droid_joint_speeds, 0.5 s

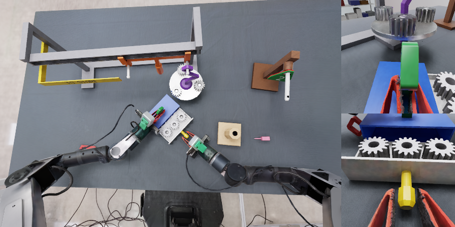R joints -19 139 -53 60 43 -112, 306 -32 17, 60 69 -41, 75 -66 1, 22. L joints 8 136 -63 135 35 -94, 413 73 67, 70 -68 -23, -70 -72 0, 10. Camera 304 -8 717, 15 7 -99, -2 -100 -7

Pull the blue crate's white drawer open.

[-0.01, -0.01, 0.00, -0.02, -0.01, 0.02, 0.52, 0.00, -0.01, 0.00, -0.01, 0.01, 0.02, 1.00]
